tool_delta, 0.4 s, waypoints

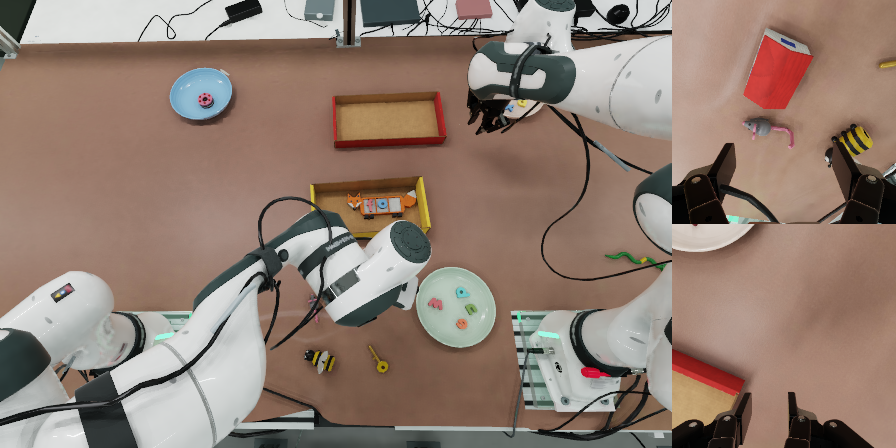R 360 805 556, -2 100 -2, 45 0 -89, 34. L 2 813 97, -26 96 -12, 38 -1 -92, 76. Camera 938, -2 94 33, 100 2 0

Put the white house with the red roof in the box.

R634459502500504562501 L537498493518489548501
